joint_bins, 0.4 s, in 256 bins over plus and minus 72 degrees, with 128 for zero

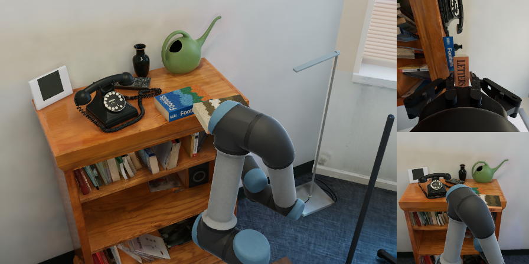R joints -245 -78 148 -269 -29 -67, 445 -124 362, 99 -4 16, -17 -9 98, 37. Camera -824 603 1450, 71 -36 -61, -45 -89 0

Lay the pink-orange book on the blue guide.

161 136 112 156 104 113 0
